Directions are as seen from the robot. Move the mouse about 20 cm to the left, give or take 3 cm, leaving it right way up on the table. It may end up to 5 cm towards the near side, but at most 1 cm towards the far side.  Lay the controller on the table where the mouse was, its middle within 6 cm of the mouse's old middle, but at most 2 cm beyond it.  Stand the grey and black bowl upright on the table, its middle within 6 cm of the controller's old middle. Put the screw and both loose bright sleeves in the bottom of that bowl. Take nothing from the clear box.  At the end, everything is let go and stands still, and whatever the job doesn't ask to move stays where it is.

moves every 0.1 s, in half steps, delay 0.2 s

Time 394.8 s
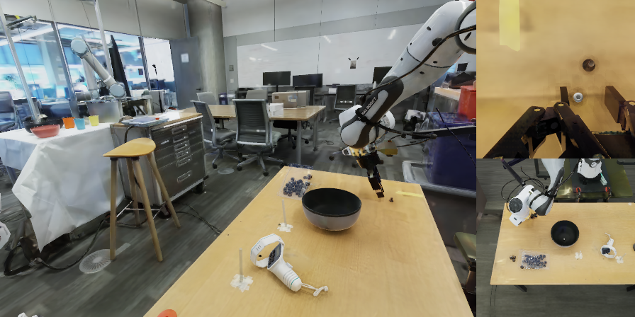C519 R632612447535591478451497413040e628478369

hold
hold
hold
hold
R498506499
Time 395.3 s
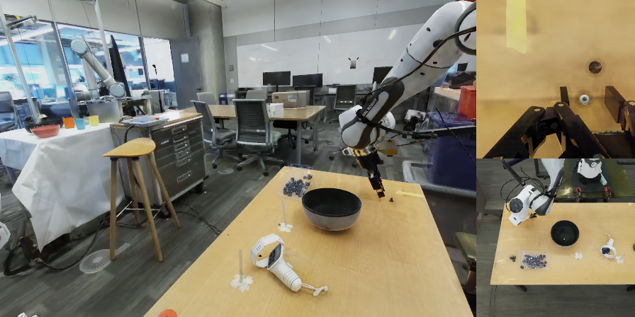C519 R633612448537591479452500412040e628478369

R500512500
R500514500
R500514500
R500510500
R500506500
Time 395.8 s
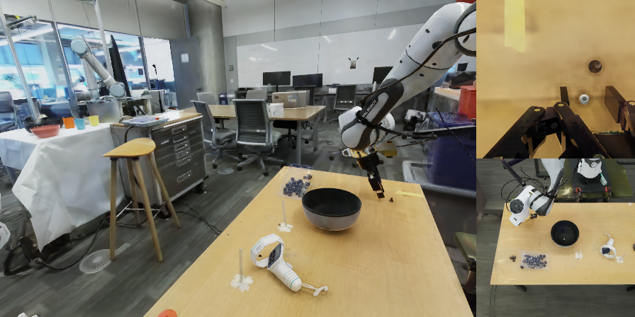C519 R633613448537590479452500413040e628478369

R500502500499500502494
R499500502499500502494
R499500502499500502461
R500500500499500502466
R501502498499500502468
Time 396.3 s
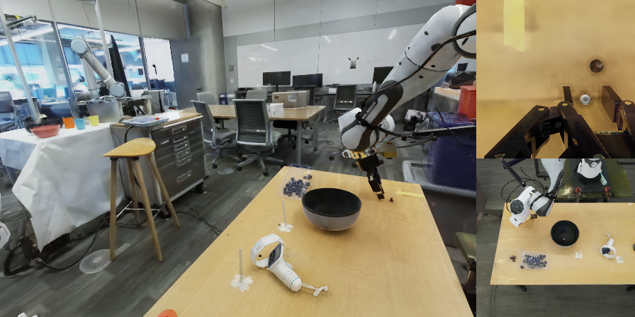C519 R633614448538590480452500412033e628479370

R501502498499500502477
R501502498499500502487
R501500498499500502490
R500500497499500502490
R500500497499500502490
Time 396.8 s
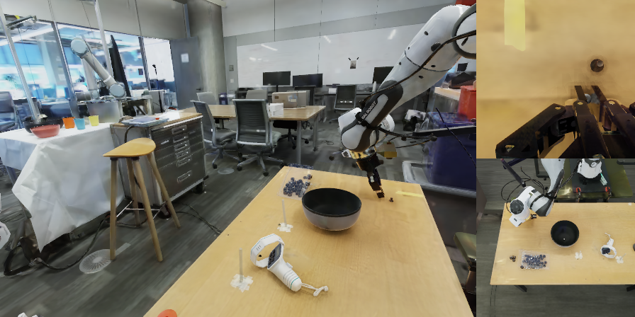C519 R633614449537590480452500412010e628479370

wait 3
R497500498
R493482500
R490462500
R465430496
R446400489
R415382476500502503490
R396378465502502504490
R382386450502504507490
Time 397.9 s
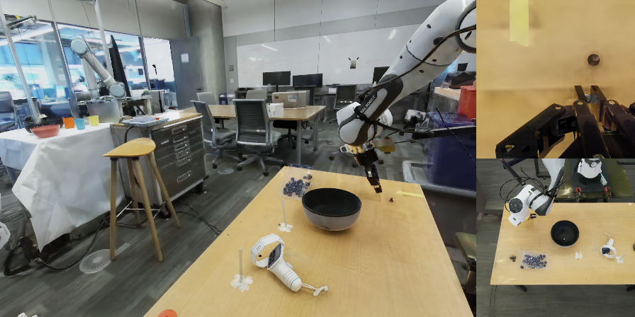C519 R629607450537591480452500412010e628476368

R381398439502504507490
R397422431502506507490
R413442426504506508490
R426456426504506508490
R455470440504506505490
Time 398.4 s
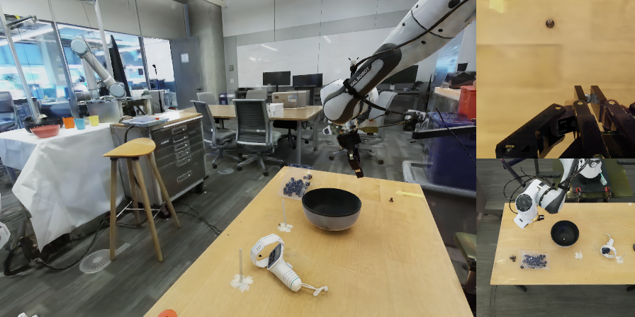C519 R607589445532593483454500411010e625467360

R455478440505506506490
R447486437507508510490
R436488429509506512490
R453488439507506510490
R451488435509506512490
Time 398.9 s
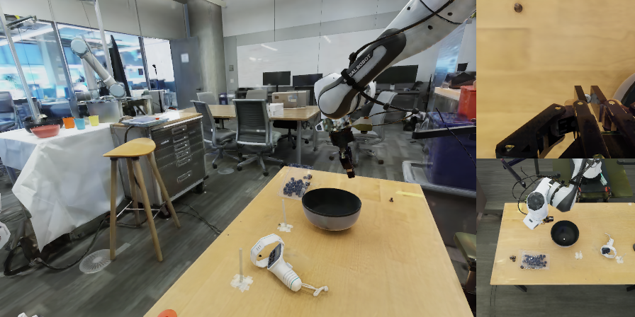C519 R595586436527595484454499411010e624461354

R448490433509506512490
R445492427510506513490
R456492436507506510490
R461492440507506510490
R470490447506506509490
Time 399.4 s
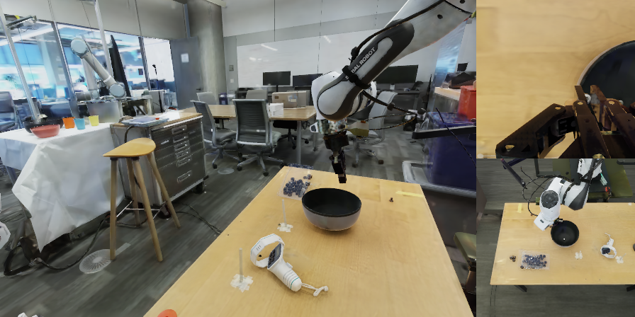C519 R583586427521597488454499411010e623457349

R474490452507506508490
R477490457507506508490
R480490460505506506490
R484490462504506505490
R487490467504504505490
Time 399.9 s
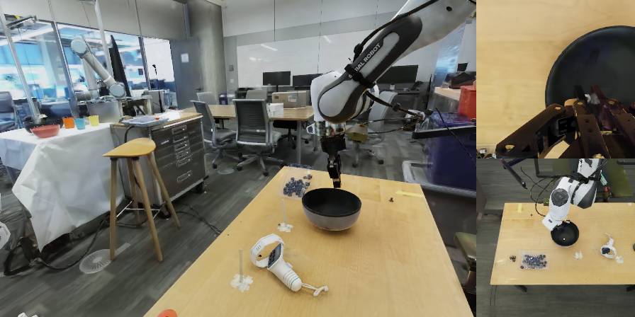C519 R577587421516598491453499412010e623454346

R487490470505504504490
R487490470505504504490
R487490470505506504490
R491490473505506504490
R497490478503506502490
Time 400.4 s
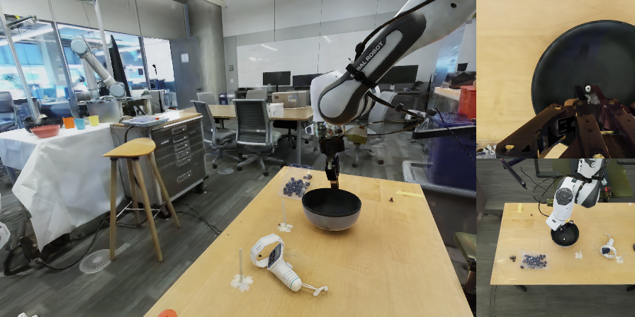C519 R574587418514599492454499411010e623453345

R500490480
R502488481
R502488484
R502490484
R502490484
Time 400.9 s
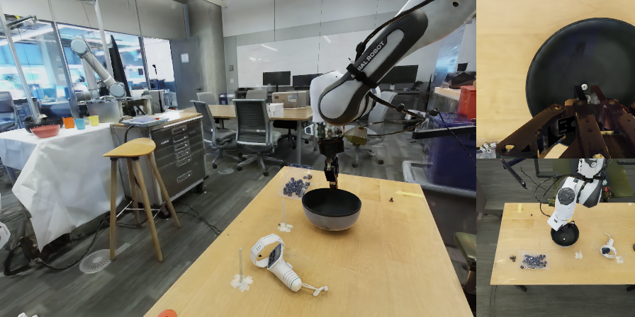C519 R573587417513599493453500412010e623453344

R501492488
R500496493
hold
hold
R500504503
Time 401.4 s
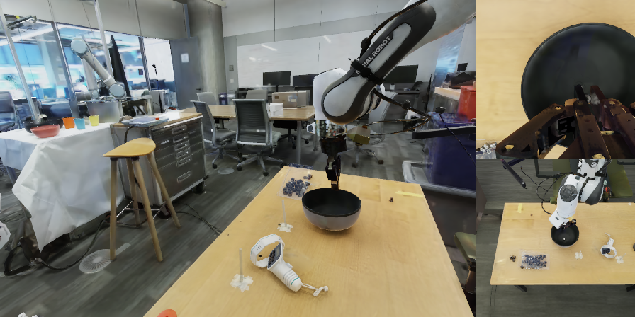C519 R573585414512599493451500413010e624451342

R499502504
R499502504
R499502504
R499502504
R499502504
R499502504
R499502504
R498532499
R500562493
R500572490
R501588483
R497586480
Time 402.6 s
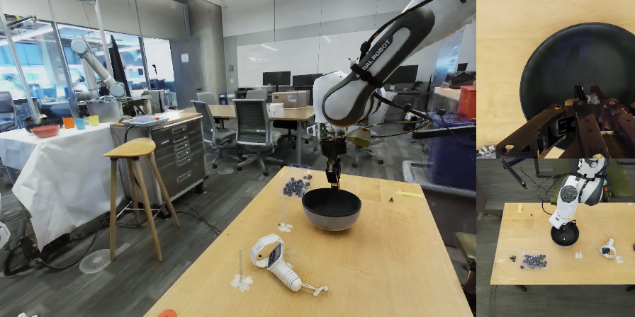C519 R573589414512599494451500413010e623452343

R495576481
R495564484
R494552485
R494542488
R494534488
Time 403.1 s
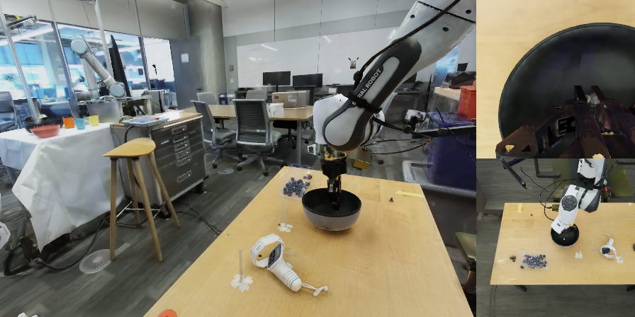C519 R574603412513599494452501413010e619458346

R494530491
R494526491
R494524491
R494518491
R493516492
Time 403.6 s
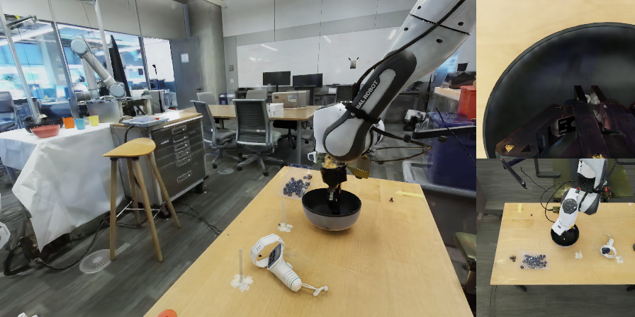C519 R574608411513599494452501413010e617461348

R493514492
R492514494
R494514495
R494512495
R494512495
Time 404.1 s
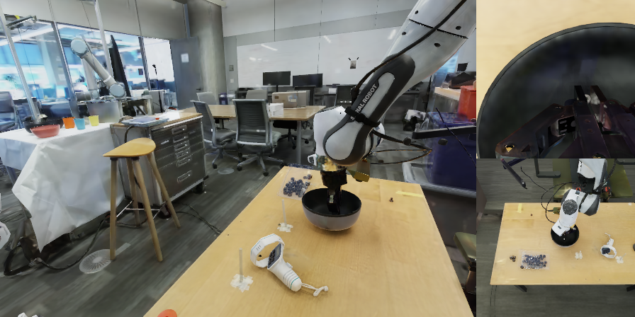C519 R574610410513599494452501413010e616462348

R494510495
R492508497
R492508497499500502514
R491506496499500502514
R492506497499500502514
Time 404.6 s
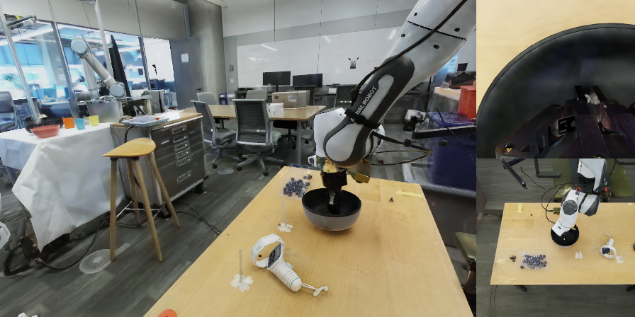C519 R574611410513599494452501413010e616462349

R496504499499500502506
hold
hold
hold
hold
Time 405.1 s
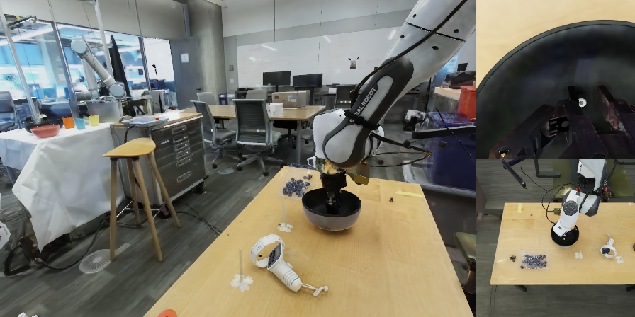C519 R573612409512599493451500413024e616463349

hold
hold
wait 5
R496458502
R491414506
R491370508
